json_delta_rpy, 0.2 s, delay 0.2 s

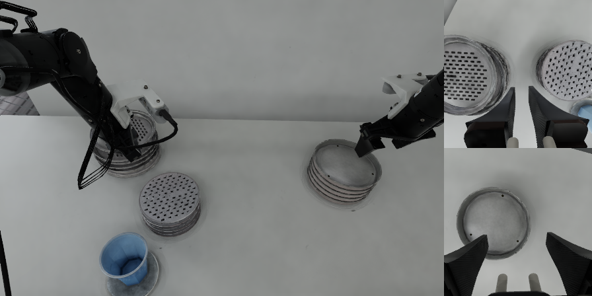R 403 -292 125, 26 6 -96, 25 -97 1, 87. L 387 215 120, 18 -19 -96, -80 -60 -3, 17. Camera 23 48 496, 70 -3 -71, -1 -100 3

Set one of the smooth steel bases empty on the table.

{"right": {"position": {"x": 3.1, "y": -5.1, "z": -0.2}, "rotation": {"roll": -0.3, "pitch": -0.2, "yaw": -0.4}, "grip": 0.96}, "left": {"position": {"x": 1.3, "y": -2.1, "z": -0.9}, "rotation": {"roll": -0.4, "pitch": 0.0, "yaw": -1.0}, "grip": 0.18}}
